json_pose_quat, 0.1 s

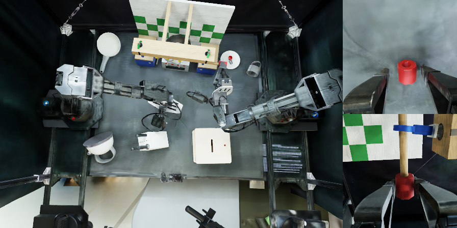R 120 -153 275, 100 6 1, -1 0 100, 24. L 17 56 18, 1 0 -100, 33 95 0, 42. Camera -200 22 1029, 18 1 -98, 2 -100 -1
{"right": {"position": [0.120, -0.153, 0.275], "rotation": [0.486, 0.482, 0.514, 0.517], "gripper": 0.024}, "left": {"position": [0.017, 0.056, 0.018], "rotation": [0.003, 0.165, 0.986, 0.001], "gripper": 0.042}}

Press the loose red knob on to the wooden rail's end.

{"right": {"position": [0.121, -0.155, 0.274], "rotation": [0.488, 0.479, 0.516, 0.515], "gripper": 0.000}, "left": {"position": [0.017, 0.060, 0.015], "rotation": [0.002, 0.166, 0.986, 0.003], "gripper": 0.000}}
